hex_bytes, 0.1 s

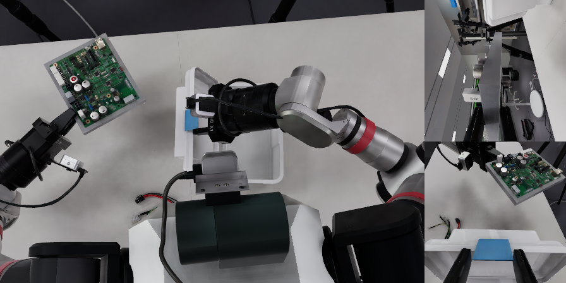R -25 945 196, -78 63 1, 1 0 100, 48. L -320 1001 214, 70 1 71, -1 100 -1, 16. Camera 1212, 0 99 15, 100 0 0

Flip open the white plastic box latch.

80780081880080080078D800800800800800800FFF
